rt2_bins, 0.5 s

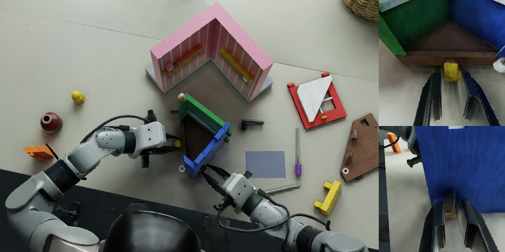R 211 -44 52, 46 86 -23, 88 -47 -1, 13. L 263 37 24, 26 -82 -50, -95 -30 0, 16. Camera 77 -32 936, 25 5 -97, 20 -98 0

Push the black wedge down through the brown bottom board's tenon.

0 127 128 128 128 128 128 255 128 128 128 128 128 128 255
